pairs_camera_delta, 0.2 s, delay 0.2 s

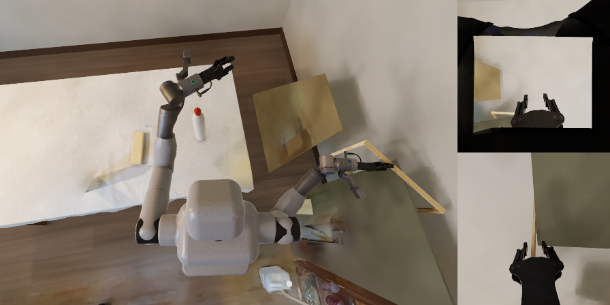R 678 64 1030, 100 4 -2, 0 28 96, 40. L 8 -339 917, 82 -52 22, 5 -31 -95, 44. Camera 1218, 6 -31 -95

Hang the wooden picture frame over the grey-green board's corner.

R: position x=-22 y=+13 z=-3 rotation rx=+0.0 ry=-0.3 rz=+0.1 grip=-1 | L: position x=+0 y=+0 z=+0 rotation rx=+0.0 ry=-0.1 rz=+0.0 grip=+1
